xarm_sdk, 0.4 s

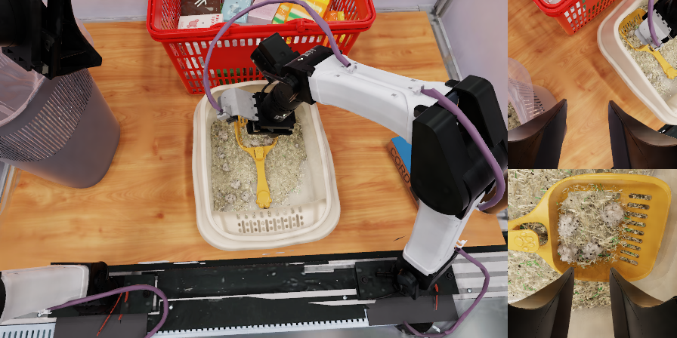R 338 -53 66, 11 38 -92, 99 6 15, 31. L 294 219 380, 59 -50 -63, -64 -77 1, 42. Camera -34 5 717, 38 -2 -92, -5 -100 0
right.set_servo_cartesian([337.9, -53.1, 65.9, 171.0, -21.3, 96.9])
right.set_gripper_position(318)
left.set_servo_cartesian([294.1, 218.7, 379.9, 179.4, -50.7, -39.0])
left.set_gripper_position(423)

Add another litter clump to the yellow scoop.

right.set_servo_cartesian([330.3, -46.1, 140.5, 170.5, -25.3, 95.3])
right.set_gripper_position(316)
left.set_servo_cartesian([293.9, 218.7, 379.8, 179.3, -50.7, -39.0])
left.set_gripper_position(424)
